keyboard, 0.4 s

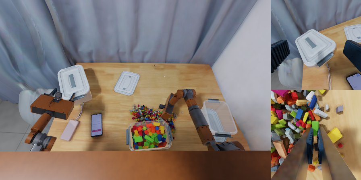R 204 883 400, -13 99 5, 40 0 92, 5. L -402 607 395, -2 37 93, 94 33 -11, 88. Base. Camera 920, 0 83 57, 100 0 0

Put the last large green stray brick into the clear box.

R> a1 r11 w1 x5
